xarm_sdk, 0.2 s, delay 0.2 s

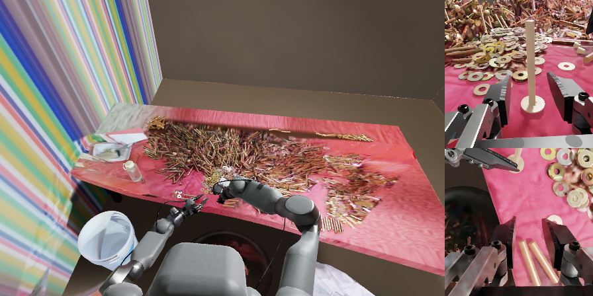R 617 18 70, 26 30 -92, 93 -34 16, 29. L 639 103 35, 78 -60 -21, -61 -79 0, 36. Camera -46 -31 1287, 65 4 -76, 10 -100 3
right.set_servo_cartesian([617.4, 18.3, 70.4, 170.4, -21.3, 73.4])
right.set_gripper_position(243)
left.set_servo_cartesian([639.5, 103.3, 34.8, 179.7, -78.2, -37.2])
left.set_gripper_position(303)

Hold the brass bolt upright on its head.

right.set_servo_cartesian([624.1, -21.6, 63.0, 169.6, -10.5, 84.5])
right.set_gripper_position(188)
left.set_servo_cartesian([640.1, 101.0, 35.9, 179.8, -77.9, -37.9])
left.set_gripper_position(85)
